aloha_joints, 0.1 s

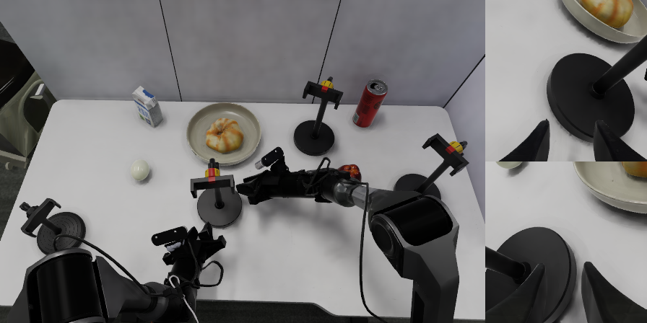R joints 23 125 -68 -84 -38 78, 387 11 55, 25 79 -56, 74 -52 -42, 22. L joints -65 106 -25 -68 -53 -13, 266 108 56, 83 -8 -55, 19 -89 41, 30. Camera -9 -4 846, 51 2 -86, 4 -100 -1
[-1.126, 1.843, -0.442, -1.193, -0.920, -0.229, 0.30, 0.404, 2.180, -1.180, -1.463, -0.672, 1.365, 0.22]

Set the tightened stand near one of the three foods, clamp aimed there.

[-1.158, 1.830, -0.470, -1.231, -0.975, -0.008, 0.52, 0.369, 2.138, -1.130, -1.471, -0.685, 1.351, 0.22]
